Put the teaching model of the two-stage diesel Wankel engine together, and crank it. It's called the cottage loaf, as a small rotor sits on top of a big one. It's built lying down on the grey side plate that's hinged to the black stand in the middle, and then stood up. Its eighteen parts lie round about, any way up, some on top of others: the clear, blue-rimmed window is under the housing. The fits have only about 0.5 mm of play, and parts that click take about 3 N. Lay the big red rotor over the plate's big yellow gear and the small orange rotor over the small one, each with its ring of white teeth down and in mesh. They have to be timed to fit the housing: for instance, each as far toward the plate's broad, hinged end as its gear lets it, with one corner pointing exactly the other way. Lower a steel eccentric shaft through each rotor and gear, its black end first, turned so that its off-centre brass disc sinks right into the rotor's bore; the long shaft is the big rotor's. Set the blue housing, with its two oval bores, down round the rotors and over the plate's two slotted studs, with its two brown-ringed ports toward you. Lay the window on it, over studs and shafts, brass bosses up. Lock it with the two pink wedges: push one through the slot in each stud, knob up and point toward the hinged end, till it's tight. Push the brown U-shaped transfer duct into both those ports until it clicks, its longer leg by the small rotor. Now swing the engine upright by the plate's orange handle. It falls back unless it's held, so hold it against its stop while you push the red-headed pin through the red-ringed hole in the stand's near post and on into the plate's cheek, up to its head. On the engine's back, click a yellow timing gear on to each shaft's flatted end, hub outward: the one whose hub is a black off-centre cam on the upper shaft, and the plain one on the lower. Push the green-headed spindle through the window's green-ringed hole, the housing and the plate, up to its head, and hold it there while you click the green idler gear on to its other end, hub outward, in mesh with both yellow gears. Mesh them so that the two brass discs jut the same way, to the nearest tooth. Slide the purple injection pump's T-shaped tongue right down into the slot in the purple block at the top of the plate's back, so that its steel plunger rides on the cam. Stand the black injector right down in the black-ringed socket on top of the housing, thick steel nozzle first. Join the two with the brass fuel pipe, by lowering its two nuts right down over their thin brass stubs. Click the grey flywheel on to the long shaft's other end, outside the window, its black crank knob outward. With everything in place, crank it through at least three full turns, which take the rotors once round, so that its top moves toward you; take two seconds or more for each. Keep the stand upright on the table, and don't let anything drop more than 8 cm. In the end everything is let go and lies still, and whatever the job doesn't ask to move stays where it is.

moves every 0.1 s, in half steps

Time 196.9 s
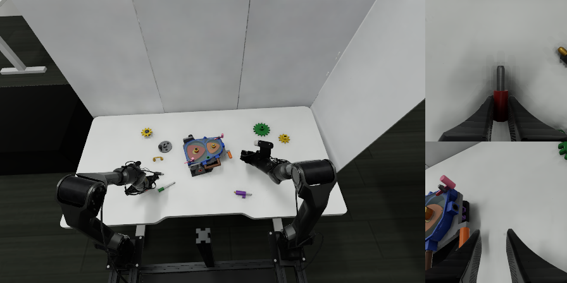C556 R525727380453552571584552517024 L416740345491598518586498551014

R403528459480472543500 L584446496528502467490
R436514471487482527500 L628458493537504451490
R464504483494488514500 L651468494539504442490
R480498493499494507500 L653472502537504442490
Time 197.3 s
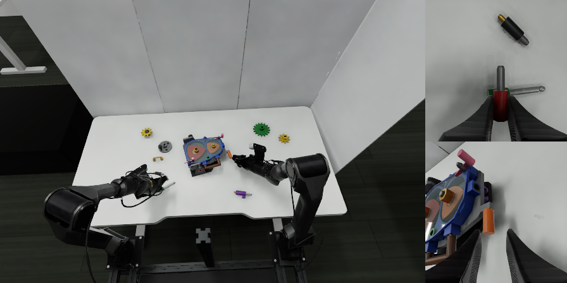C556 R516730376441550564575564519024 L435735343515593534584470545014

R486498496500496504500 L650474508531504444490
R488500495502494504500 L640478515527508454490
R488500495 L632484517524508460490
R491500496 L624490519521510468490
